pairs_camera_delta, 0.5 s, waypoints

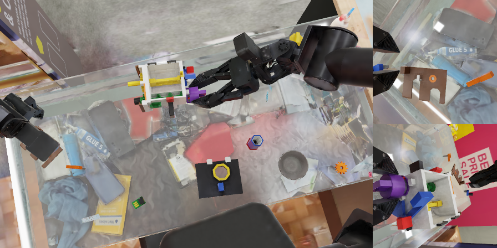R 24 -75 945, -84 32 43, -13 -90 41, 39. L -381 -8 914, -10 7 99, -63 77 -11, 29. Camera 961, 0 -20 -98

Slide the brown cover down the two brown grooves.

R: position x=+0 y=+0 z=+1 rotation rx=-0.4 ry=-0.3 rz=+0.7 grip=-39 | L: position x=-15 y=+4 z=-1 rotation rx=+1.8 ry=-4.9 rz=+3.4 grip=+1
